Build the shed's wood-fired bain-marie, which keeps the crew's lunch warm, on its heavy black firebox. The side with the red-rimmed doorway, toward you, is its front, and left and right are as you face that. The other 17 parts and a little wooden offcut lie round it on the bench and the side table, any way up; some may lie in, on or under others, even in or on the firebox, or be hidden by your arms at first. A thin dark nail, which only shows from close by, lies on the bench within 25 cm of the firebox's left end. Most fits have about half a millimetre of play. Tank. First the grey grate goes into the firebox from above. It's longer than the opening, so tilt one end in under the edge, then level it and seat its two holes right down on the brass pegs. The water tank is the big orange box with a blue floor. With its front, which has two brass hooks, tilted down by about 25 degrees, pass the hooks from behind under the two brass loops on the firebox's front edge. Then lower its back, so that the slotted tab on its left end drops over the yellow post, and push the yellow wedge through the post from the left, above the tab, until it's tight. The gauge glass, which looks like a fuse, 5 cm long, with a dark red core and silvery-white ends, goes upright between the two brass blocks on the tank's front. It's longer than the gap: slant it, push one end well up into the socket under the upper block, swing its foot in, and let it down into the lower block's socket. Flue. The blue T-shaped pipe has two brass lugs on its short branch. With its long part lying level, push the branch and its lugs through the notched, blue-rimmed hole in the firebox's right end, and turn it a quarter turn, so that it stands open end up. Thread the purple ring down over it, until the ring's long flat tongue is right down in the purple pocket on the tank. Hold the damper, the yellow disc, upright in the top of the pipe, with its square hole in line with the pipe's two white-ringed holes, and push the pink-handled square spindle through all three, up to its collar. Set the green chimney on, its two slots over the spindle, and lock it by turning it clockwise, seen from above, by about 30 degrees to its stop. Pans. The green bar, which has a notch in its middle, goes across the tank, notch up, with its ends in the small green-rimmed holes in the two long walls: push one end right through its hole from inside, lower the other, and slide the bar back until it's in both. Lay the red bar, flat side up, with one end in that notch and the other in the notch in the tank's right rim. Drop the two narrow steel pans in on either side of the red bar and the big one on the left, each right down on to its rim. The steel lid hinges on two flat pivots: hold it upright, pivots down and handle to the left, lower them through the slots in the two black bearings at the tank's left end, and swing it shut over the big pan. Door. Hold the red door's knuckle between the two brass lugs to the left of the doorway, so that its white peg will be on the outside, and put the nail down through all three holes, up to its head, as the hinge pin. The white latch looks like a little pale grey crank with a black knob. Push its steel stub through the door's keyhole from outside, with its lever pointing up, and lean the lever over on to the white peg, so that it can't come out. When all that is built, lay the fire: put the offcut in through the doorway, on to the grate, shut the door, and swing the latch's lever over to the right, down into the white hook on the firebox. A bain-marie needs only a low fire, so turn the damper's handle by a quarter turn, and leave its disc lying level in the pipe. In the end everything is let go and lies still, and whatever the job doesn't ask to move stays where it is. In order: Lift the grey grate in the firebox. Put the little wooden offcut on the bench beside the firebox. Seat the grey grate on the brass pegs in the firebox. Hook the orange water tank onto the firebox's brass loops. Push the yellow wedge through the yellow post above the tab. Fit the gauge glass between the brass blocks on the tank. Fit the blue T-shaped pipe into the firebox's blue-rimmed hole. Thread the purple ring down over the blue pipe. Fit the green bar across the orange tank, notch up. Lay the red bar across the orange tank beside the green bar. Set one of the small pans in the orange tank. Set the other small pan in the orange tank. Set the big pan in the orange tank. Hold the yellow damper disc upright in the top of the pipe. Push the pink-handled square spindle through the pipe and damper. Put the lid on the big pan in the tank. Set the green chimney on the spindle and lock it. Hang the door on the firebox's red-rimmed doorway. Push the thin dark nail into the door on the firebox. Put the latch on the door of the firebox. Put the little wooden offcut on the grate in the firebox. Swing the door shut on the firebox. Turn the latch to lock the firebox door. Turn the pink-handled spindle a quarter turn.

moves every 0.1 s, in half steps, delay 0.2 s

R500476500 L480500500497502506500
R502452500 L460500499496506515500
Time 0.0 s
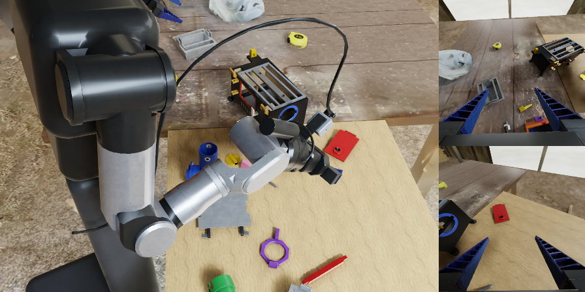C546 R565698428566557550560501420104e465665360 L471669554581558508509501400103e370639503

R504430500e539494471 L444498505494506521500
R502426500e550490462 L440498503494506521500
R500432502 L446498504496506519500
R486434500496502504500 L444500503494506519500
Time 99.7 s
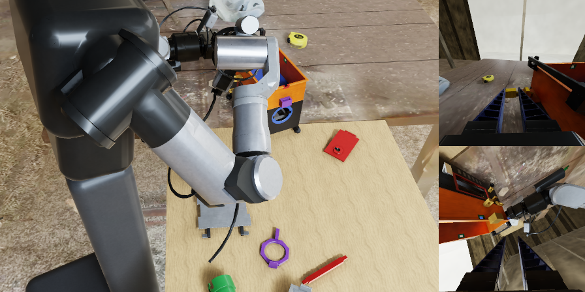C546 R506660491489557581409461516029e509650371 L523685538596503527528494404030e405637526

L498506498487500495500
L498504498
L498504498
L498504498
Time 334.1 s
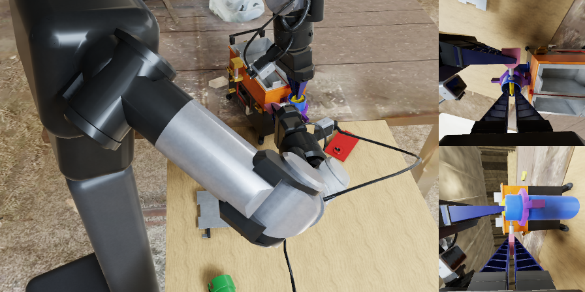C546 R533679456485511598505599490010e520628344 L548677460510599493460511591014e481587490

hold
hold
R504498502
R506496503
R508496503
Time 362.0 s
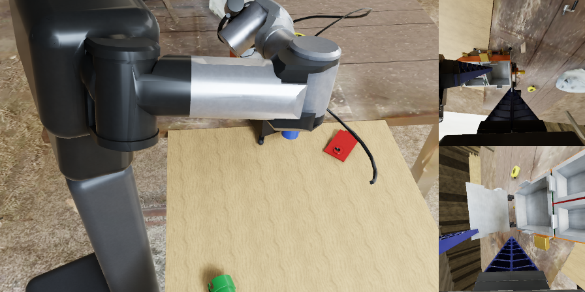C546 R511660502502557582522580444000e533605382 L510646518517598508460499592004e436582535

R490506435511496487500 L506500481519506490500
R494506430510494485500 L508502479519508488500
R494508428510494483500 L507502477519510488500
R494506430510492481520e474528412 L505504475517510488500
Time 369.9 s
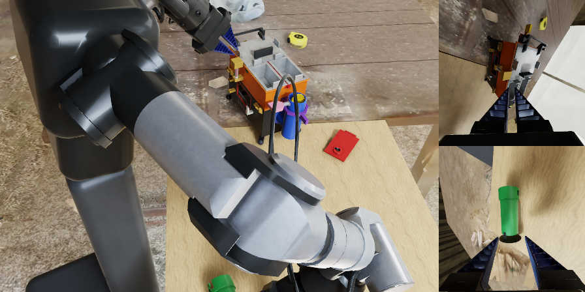C546 R513709331437578502575560526060e513606323 L510662490556578527559439553015e444599533

R480516498
R484514498
R486514500e507498505
R486512500e507496505
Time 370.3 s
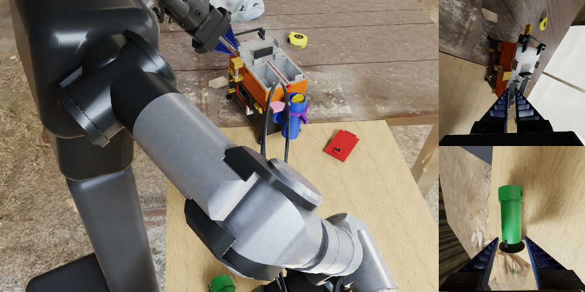C546 R509712331437578502575561526060e512607322 L510662490556578527559439553015e444599533

R490508497
R492508499
R492508501
R490508499
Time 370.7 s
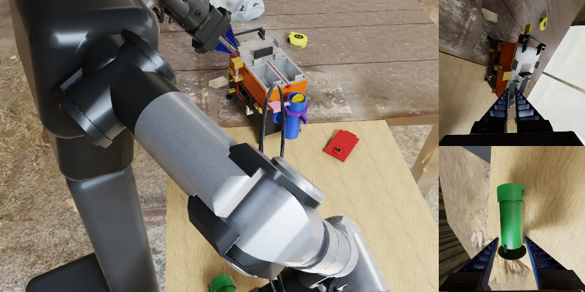C546 R507715331437578501575561525060e513607323 L510662490556578527558439553015e444599533

R492506499
R494504499
R496502498
hold
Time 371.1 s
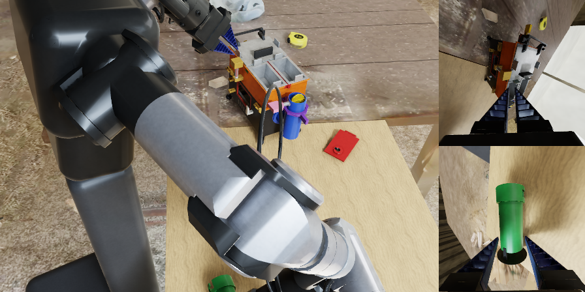C546 R506717332437578501575561526060e512608323 L510662490556578527558439553015e444599533

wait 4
R500500500500502500460
R500500500500502500460
R500500500500500500460
R502500500500500500460
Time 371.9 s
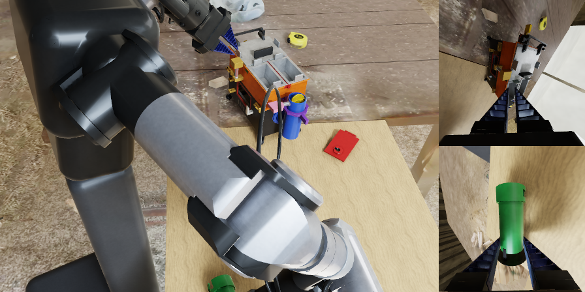C546 R505717331437577501575561525048e512608323 L510662490556578527558439553015e444599533

R502500500500500500460
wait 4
R502478502 L515486510504506496500
R502454504 L533472522507510489500
R504438518498510500490 L540466530510512485500
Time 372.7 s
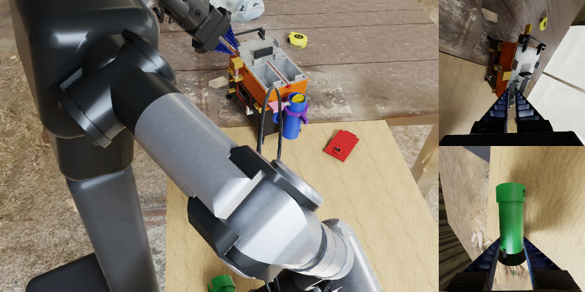C546 R505716331437577501575561525048e512607323 L510662491557577527559438552015e444599533

R504436532498518502490 L540468530513514486500
R504444532498514502490 L531478525509512489500
R504446536496516502490 L528482515509512489500
R505442542495522505490 L525486507513516488500
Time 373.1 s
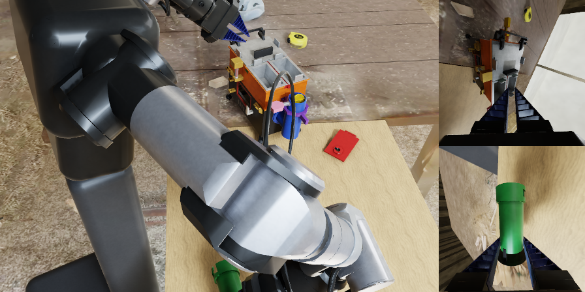C546 R506706334436577505576562519048e511600321 L517655495566570527557430543015e439596535

R507444539496522502490 L525488503513514488500
R507446541496522502490 L520496498513514490500e494520503
R507446545495524505490 L519500490515516488500e496526500
R507452543496522504490 L514502486513514490500
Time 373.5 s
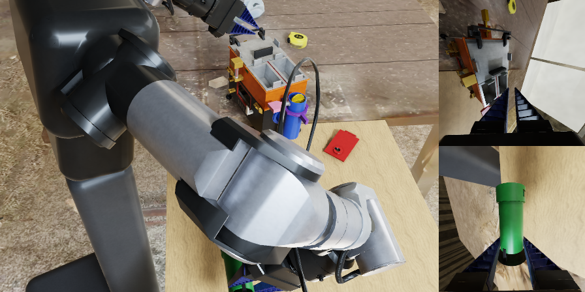C546 R507693343436576512577564503048e510593320 L524650497577560525553420529015e435596537

R507454545495522505490 L512506482513516492500
R508450549493526507490 L514504478517518488500
R509460541496520504490 L508508483513514492500
R511464541495520505490 L508512479513514492500
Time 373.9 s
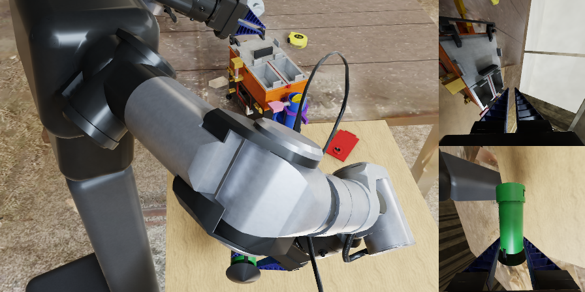C546 R509683352436574521573567485048e510589320 L528648494585549521547413514015e435600537

R510460553493528509490 L513506474519518488500
R509470541497518506490 L506514479513512494500
R509472539495518507490 L506514479515514494500
R512466555493528511490 L509512471521518488500
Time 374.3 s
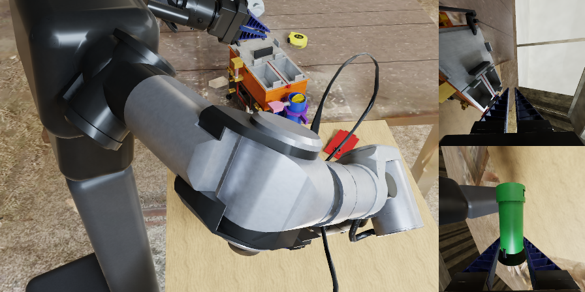C546 R511675361437572528565569470048e510587321 L531649490590539517540408499015e435604536

R511476539497518506490 L504516479513512494500e498532496
R513478539495518507490e509492509 L503518475513512494500e498532496
R514468553493528511490e512492513 L508510467519518488500
R510476537497518506490 L501520476513512494500
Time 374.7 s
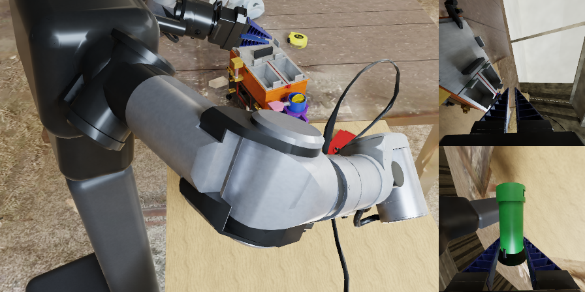C546 R513670370437570535555571457048e511587322 L532649485594531511532407484015e436609535

R510478537495518509490 L501520478515512494500
R516470554492528515490 L504518463521518489500
R513478539495518509490 L501520474513512494500
R512478537495516509490 L501520472515512494500
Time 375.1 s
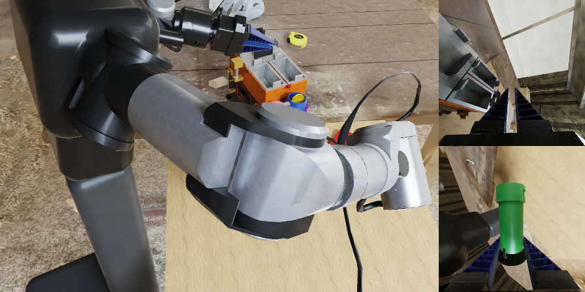C546 R515665379439567542541573445048e513586324 L534650479598522504522407469015e437613534

R516470554494524515490 L501520458521518489500
R513478541497516508490 L498522470513512494500e497528492
R515480539495518511490 L496526466515512494500e495536489
R518472554492526517490 L496526448521518489500
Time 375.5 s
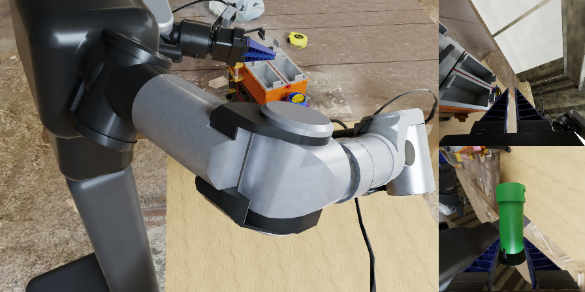C546 R518660388440564548526573436048e515588326 L534653472599515496512411456015e438618532

R515480539497516510490 L496524462513512494500
R512480535497514508490 L494528462513510494500
R516476547494522515490 L491532445519516490500
R515478543495516513490 L488536451515514494500
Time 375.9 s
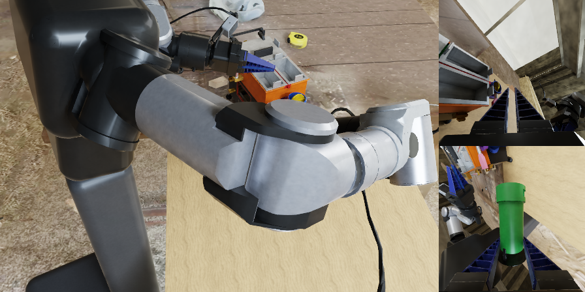C546 R521656396441561553512572431048e517588327 L534656465599510489503415447015e438623530

R517480538495516513490e514496518 L488534453513512494500e500536480
R518476546496520517490e514494518 L487536441517514492500e499544476
R515482539494516515490 L488534449513512492500
R517478544494518517490 L489530457511512495500
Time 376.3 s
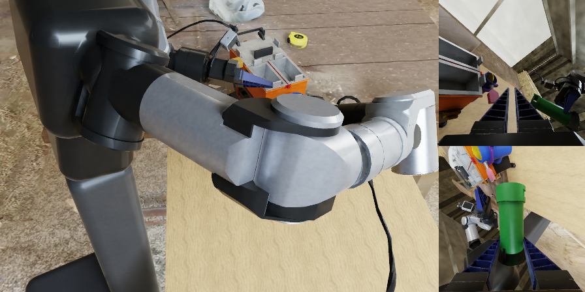C546 R524651406443557559492568427048e520589331 L532662452598504478489423437015e440630526

R523472558492524521490 L489530457513512494500
R516484536495516513490 L493520473510506497500
R516484536498514514490 L497512492
R522476552493522523490 L500504502
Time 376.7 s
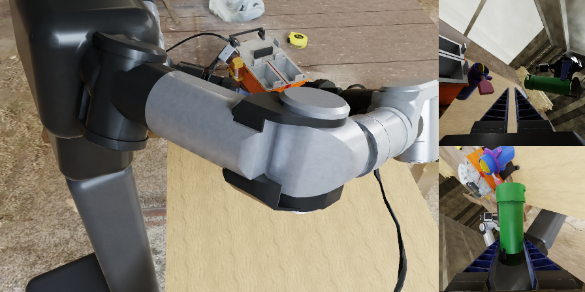C546 R528647415445553564474562426048e522589334 L530666444596501471480430432015e442635522

R526474563493524525490
R525474561493524525490
R525478561493522527490 L500504498
R527478561495522527490 L500504498
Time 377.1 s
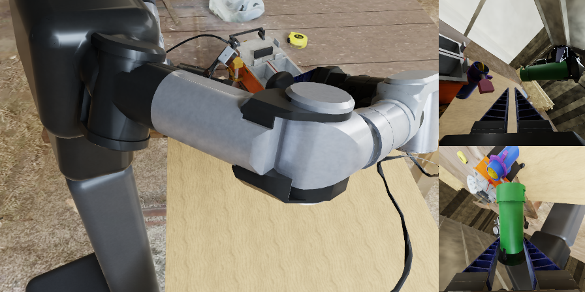C546 R533642426447548570452552429048e525591339 L530667443596501471480431431015e442635522

R527482559495522529490
R527482559493520529490
R527494559494518531490e517504544
R527500559496518531490e518506546
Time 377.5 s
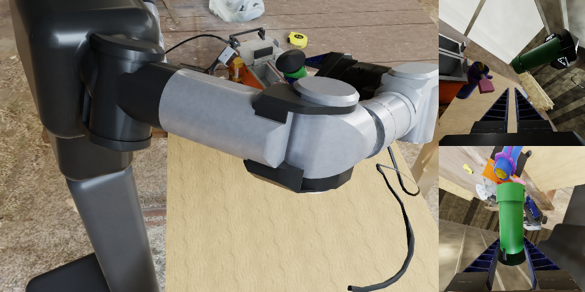C546 R538638439450540577432536436048e529594345 L530667443596501471480430431015e442636522

R527520555494518531490
R525522556496518531490
R516518530496510519490
R513518523498508514490e506504532
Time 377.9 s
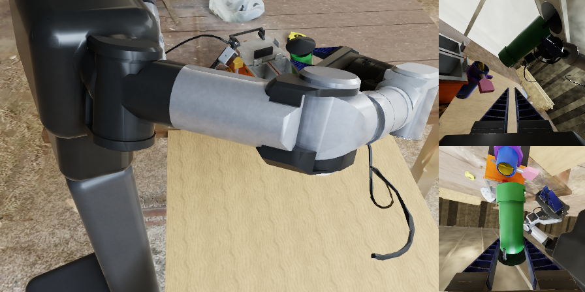C546 R543639451452532582418516445048e532597355 L530667443596502471480431431015e442636522

R515520528498510516490e506506538
R509528527496506515490
R511518521498506514490
R507510511499504508490
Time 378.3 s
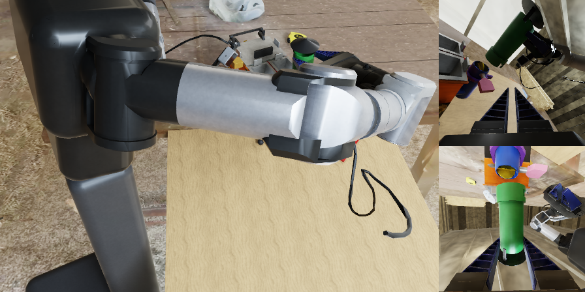C546 R546644458454527584413505451048e533600362 L530667443596502471480431431015e442636522

R505512505498502504490 Le492506499
R503514506e502500514 Le492506499
R500514504500502504490e502500514 L500498504
R500512502 L500498504
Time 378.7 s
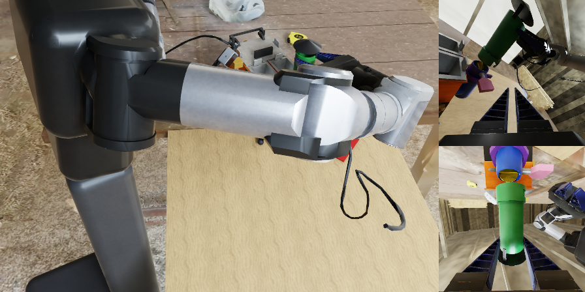C546 R548646460454526585412500453048e534603365 L529668443595502470480431431015e442636521

R500510502500502502490 L500498504
R500508504 L502498504
R502510504500502504490 L502498504
R502506504 L500498504
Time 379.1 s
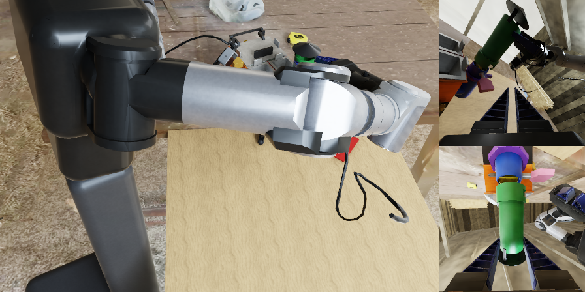C546 R548649461455525586411498454048e534604367 L529668443595502470480431431015e441636521

hold
R500500500
hold
hold
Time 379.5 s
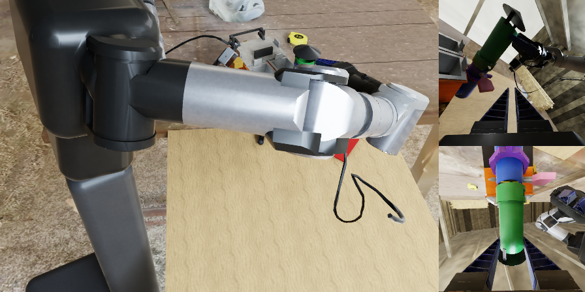C546 R548651461455525586411497454048e534606368 L529668443595502470480431431015e441636521

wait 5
R500502500498498500490
R498506500
R502508500
R504506498500498498490
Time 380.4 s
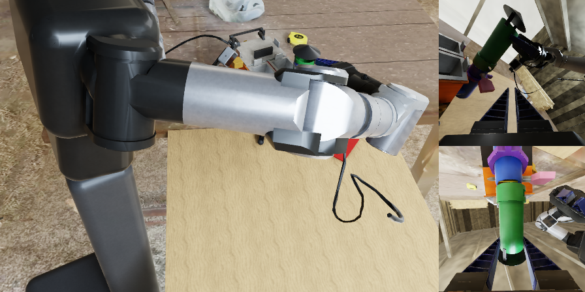C546 R548650461455524586411497454048e534606369 L529667443596502471480431431015e441636522

R502504498
R502504498
hold
hold
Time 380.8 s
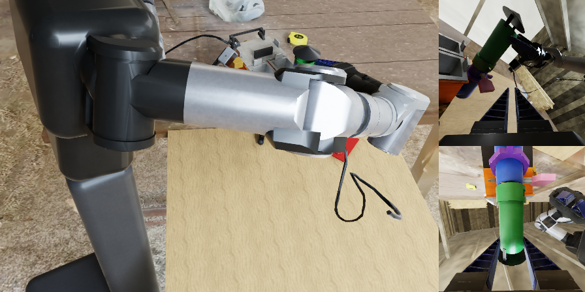C546 R548651461454525585412497453048e534607370 L529667443596502471480431431015e441636522

R502500500
hold
R502502500
R500506500
R498508500
R500508498
R502508498
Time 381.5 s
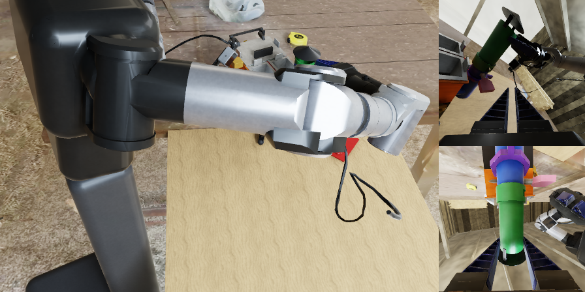C546 R548652461454525585412497453048e534607371 L529667443596502471480431431015e441636522

R502508500
R500504500
hold
hold
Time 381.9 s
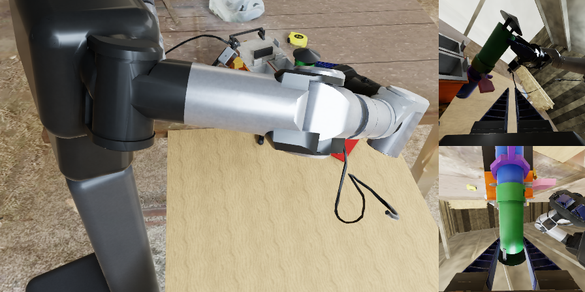C546 R548653461454525585412497453048e533608371 L529667443596502471480431431015e441636522

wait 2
R500504498
R500506498
R500508500
R498508500
R500508500
R500508500
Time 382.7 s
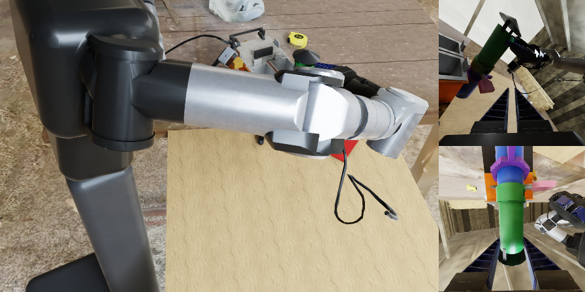C546 R548654461454525585412497453048e533609371 L530667443596502471480431431015e441636522

R500508500
R500510500
R500500500
hold
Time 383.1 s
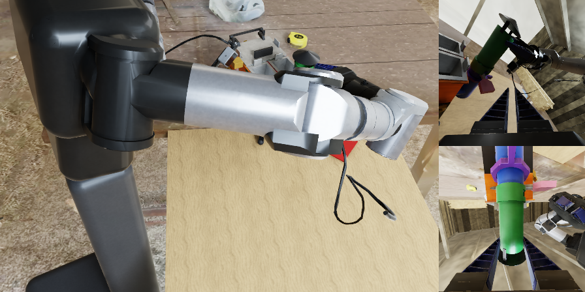C546 R548654461454524585412497453048e533609372 L530667443596502471480431431015e441636522

hold
hold
hold
R500498500
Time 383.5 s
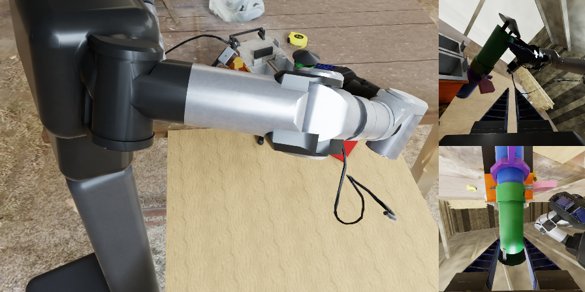C546 R548654461454525585412497453048e533609372 L530667443596502471480431431015e441636522

R502494500
R502490500
R502488500
R500488500
R500490500
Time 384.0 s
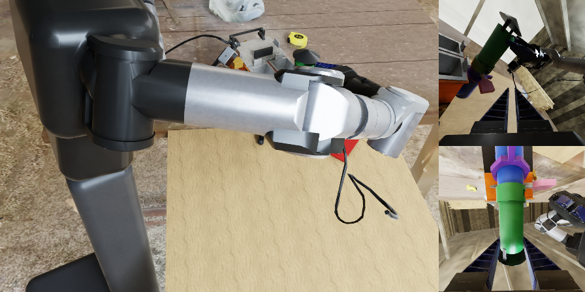C546 R548653461454525585412497453048e533609371 L530667443596502471480431431015e441636522

R500490500
R500490502
R500492502
R498496502
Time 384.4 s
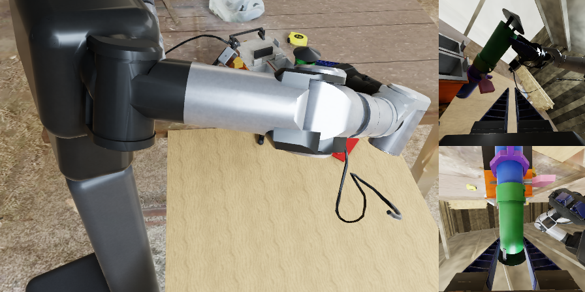C546 R548651461454525585412497453048e534607370 L530667443596502471480431431015e441636522

hold
hold
hold
hold
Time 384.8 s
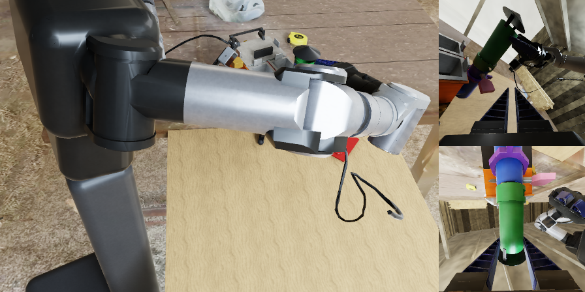C546 R548651461454525585412497453048e534606370 L530667443596502471480431431015e441636522

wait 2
R500500500502500500490
R500502500
R500504500502500500490
R500504498
hold
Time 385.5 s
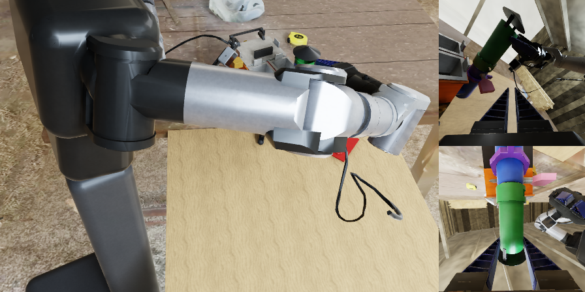C546 R548651461454525585412498453048e534607370 L530667443596502471480431431015e441636522

hold
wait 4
R500502500
R500504500
R500504500
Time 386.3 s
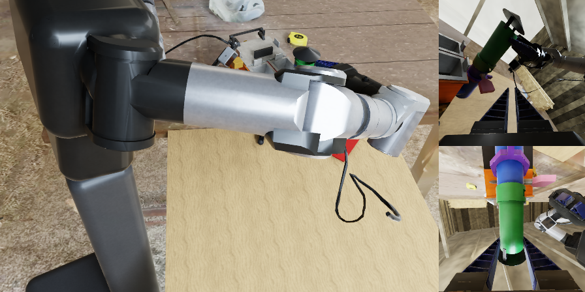C546 R548652461454524585412498453048e534607370 L530667443596502471480431431015e441636522

R500504500
R500504500
R500504500
R500504502
